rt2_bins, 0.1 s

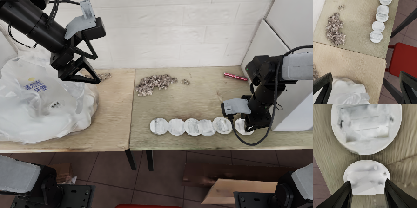R 255 -278 28, 0 0 -100, 100 0 0, 48. L 259 183 265, 16 -51 -84, -95 -32 1, 97. Camera -86 5 552, 62 4 -78, 4 -100 -2

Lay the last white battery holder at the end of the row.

0 128 128 128 128 128 128 158 128 128 128 128 128 128 0
